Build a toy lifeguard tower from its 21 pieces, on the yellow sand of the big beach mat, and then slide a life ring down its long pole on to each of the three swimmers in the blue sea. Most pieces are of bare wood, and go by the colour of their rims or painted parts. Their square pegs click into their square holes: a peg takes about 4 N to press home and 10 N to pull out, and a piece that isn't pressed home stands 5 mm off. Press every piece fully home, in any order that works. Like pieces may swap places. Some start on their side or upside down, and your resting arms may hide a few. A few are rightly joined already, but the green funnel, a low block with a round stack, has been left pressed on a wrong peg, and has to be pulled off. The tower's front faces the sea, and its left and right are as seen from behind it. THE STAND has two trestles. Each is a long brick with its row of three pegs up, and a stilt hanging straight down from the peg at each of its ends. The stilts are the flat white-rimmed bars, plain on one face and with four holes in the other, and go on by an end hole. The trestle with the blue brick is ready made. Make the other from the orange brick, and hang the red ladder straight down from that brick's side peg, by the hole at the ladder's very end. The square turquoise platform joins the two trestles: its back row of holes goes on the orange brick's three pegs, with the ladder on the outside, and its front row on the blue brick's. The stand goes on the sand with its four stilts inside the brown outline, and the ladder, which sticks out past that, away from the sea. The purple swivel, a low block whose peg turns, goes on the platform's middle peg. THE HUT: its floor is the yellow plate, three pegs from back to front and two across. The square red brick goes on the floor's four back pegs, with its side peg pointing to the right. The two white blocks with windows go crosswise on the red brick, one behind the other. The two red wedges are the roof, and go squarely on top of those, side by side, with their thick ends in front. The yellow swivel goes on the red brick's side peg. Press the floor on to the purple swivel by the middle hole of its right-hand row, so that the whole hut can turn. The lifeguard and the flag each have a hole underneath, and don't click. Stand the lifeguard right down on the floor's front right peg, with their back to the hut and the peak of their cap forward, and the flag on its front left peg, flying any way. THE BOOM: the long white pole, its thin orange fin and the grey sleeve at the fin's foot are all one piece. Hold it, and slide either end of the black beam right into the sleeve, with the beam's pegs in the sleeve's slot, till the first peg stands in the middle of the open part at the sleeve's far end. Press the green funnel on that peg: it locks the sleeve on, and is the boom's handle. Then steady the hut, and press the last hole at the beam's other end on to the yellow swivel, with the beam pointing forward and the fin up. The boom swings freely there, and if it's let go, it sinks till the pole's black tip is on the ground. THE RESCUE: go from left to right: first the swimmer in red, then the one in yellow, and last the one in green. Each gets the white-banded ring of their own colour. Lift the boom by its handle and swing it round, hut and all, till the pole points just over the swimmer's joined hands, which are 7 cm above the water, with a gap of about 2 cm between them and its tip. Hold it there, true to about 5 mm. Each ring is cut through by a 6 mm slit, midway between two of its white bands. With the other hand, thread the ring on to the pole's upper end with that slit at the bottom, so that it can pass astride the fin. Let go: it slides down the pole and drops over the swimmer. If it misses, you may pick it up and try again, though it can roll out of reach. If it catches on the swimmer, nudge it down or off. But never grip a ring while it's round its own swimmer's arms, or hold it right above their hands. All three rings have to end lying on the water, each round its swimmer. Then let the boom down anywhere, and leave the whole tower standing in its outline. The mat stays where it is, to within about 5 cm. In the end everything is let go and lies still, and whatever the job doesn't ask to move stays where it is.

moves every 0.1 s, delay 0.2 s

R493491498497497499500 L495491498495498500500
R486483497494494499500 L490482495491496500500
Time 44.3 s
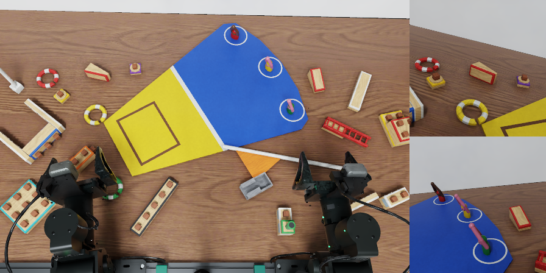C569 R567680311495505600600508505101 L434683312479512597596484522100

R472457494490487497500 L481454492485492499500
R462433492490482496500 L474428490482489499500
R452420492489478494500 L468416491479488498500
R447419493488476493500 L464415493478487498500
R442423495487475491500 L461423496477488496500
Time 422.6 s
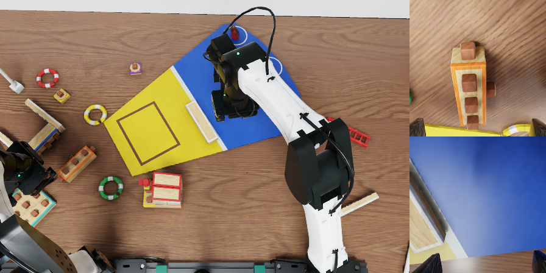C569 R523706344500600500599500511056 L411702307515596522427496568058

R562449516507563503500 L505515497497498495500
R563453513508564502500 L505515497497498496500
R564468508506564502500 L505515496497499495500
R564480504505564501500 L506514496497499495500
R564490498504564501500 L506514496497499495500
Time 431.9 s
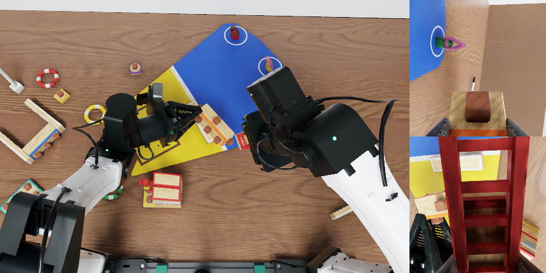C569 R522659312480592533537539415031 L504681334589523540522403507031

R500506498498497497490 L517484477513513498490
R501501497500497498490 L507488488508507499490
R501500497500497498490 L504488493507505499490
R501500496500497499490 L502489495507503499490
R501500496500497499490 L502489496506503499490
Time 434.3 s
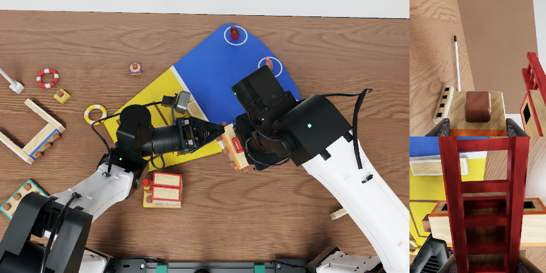C569 R521665312484595527541531414031 L514675322597512522516403482031

R499498499 L501493499
R500498500 L501493500
R500498500 L501493500
R500498500 L501494500
R500498500 L501494500
R500501501499499500490 L500497500501500500490
R499505502498499499490 L500501500500500500490
R499507503496499499490
R499509503496499499490
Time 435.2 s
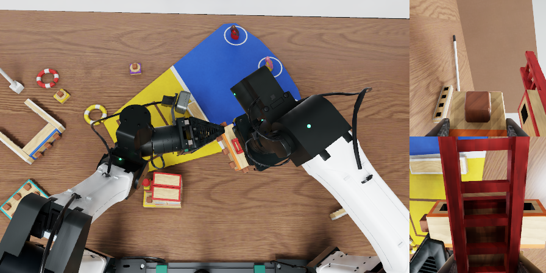C569 R521665312484595527542531415031 L514675321597512522516403481031

R498505502497499500490
R499501502
hold
R499499502
R499499502
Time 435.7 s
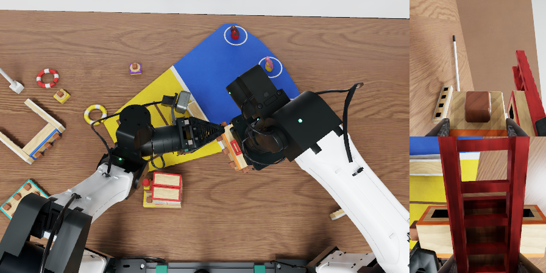C569 R521668312486596524545527415031 L514674322597512522516403481031

R499499502
R499498502
R499498502
R499498502
R500497502
R500497502
R500497502
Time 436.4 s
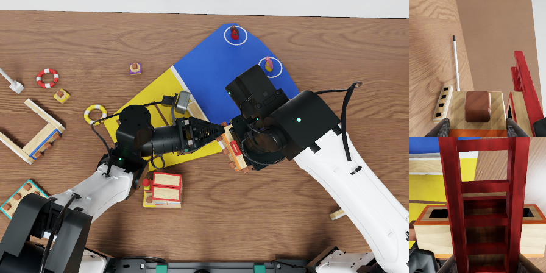C569 R521668312486596522545526415031 L514675321597512522516403481031

R500497502
R500497502
R500497502
R499497502
R499498502
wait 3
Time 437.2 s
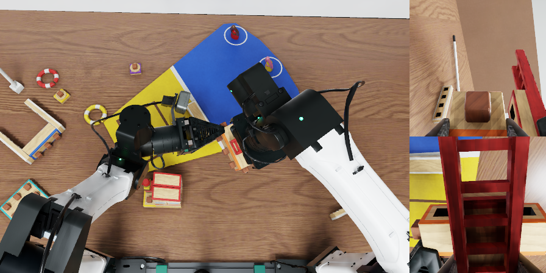C569 R521668312485596522544527414031 L514675321597512522516403481031

R500502501
R500505502499501499490
R499506502
R497508502497500499490
R499506501
R501503500499501499490
R501501501
R501500502501501499490
R500500502
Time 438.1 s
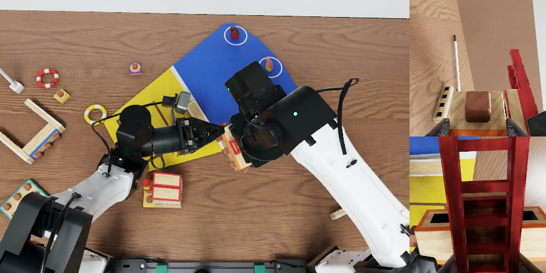C569 R520670313486597520544524414031 L514675321597512522516403482031

R499500502501500500490
R499500501
R499500500
hold
R500500501
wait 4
R500502501500500499506 L501495499501501499506
R499503501 L502491498502502499500
R499510501498501497500 L503487497502503498500
R500517502496501496500 L504482495503504497500
R500524501495501495500 L505476493504506496500
R501528501494501493500 L506471491506507495500
R501527500494501494500 L506471491506507495500
